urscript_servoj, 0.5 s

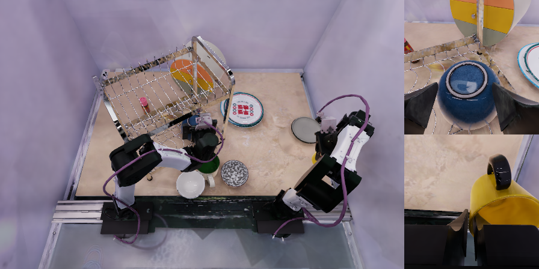R joints -42 80 66 -65 -11 -45, 190 -463 135, 26 3 -97, 7 -100 -1, 6. L joints -60 109 51 43 -71 -9, 343 30 135, 98 20 -8, 19 -98 -8, 87. Camera -172 8 955, 49 0 -87, 0 -100 0
servoj([-0.7329, 1.4029, 1.1497, -1.1363, -0.1932, -0.7857]) # right
rq_move(239) # right
servoj([-1.0481, 1.9036, 0.8968, 0.7467, -1.2389, -0.1635]) # left
rq_move(3) # left

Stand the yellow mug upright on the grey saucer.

servoj([-0.5657, 1.6637, 1.4398, -1.0998, -0.0820, -0.3489]) # right
rq_move(255) # right
servoj([-1.1836, 1.7356, 0.8740, 0.3317, -1.2752, -0.4263]) # left
rq_move(0) # left
